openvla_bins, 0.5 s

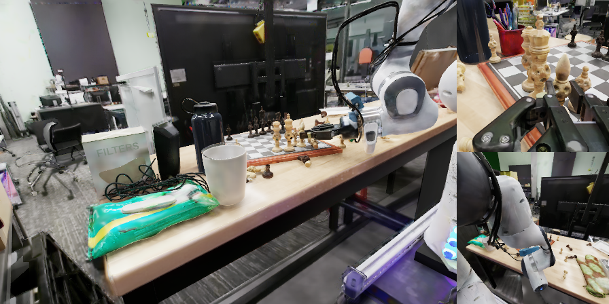R 254 -60 749, -91 12 40, 35 -31 88, 24. Camera 273, -9 -95 -31

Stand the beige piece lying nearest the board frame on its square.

128 128 128 128 128 127 1
